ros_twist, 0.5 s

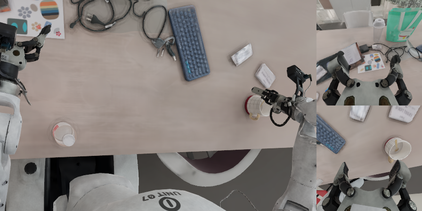R 311 -552 158, 24 -3 -97, -40 -92 -7, 120. L 461 240 237, 96 -14 -24, -15 -99 1, 120. Camera 307 201 877, -4 -42 -91, 3 -91 42

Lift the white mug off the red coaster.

right_twist: {linear: {x: -0.049, y: -0.097, z: -0.017}, angular: {x: 0.07, y: 0.25, z: -0.16}}
right_gripper: {position: 0.120}
left_twist: {linear: {x: 0.000, y: 0.000, z: 0.000}, angular: {x: 0.00, y: 0.00, z: 0.00}}
left_gripper: {position: 0.120}
